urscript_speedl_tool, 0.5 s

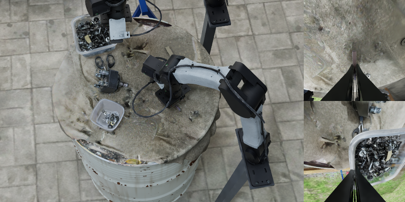R -133 1403 857, -16 99 -3, -97 -16 -20, 2. L 72 1495 621, 4 100 -2, 78 -2 62, 7. Camera 1533, 0 92 38, 100 0 0

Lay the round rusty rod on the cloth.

speedl(in_tool([0.000, 0.000, 0.000, 0.00, 0.00, 0.00]), a=5) # right
rq_move(255) # right
speedl(in_tool([0.004, 0.002, 0.039, 0.01, 0.01, 0.01]), a=5) # left
rq_move(255) # left
